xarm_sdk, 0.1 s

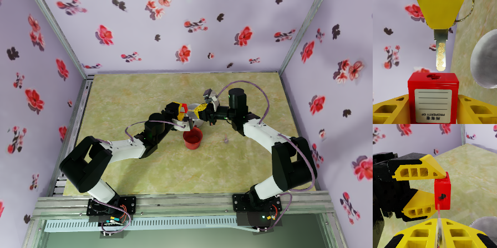R 340 -60 198, 29 92 -27, 91 -35 -23, 3. L 362 11 183, 82 -55 -15, -28 -16 -95, 38. Camera -162 -8 947, 51 -1 -86, -2 -100 0
right.set_servo_cartesian([339.6, -59.6, 198.4, -139.3, -69.0, 29.9])
right.set_gripper_position(27)
left.set_servo_cartesian([362.3, 10.6, 183.4, -99.2, -16.7, -121.2])
left.set_gripper_position(347)

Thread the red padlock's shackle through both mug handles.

right.set_servo_cartesian([345.2, -57.7, 201.1, -140.0, -69.9, 29.5])
right.set_gripper_position(0)
left.set_gripper_position(0)
